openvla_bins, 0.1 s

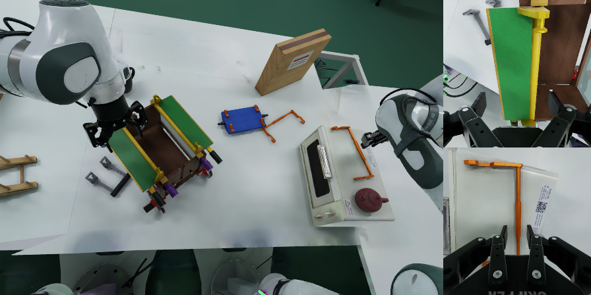R 529 -11 806, -3 41 91, 98 -17 11, 34. L -263 -13 619, -4 64 77, 75 -49 45, 85. Camera 868, 19 -42 -89

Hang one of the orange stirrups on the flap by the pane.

128 130 132 128 128 128 102 128 128 128 128 128 128 248
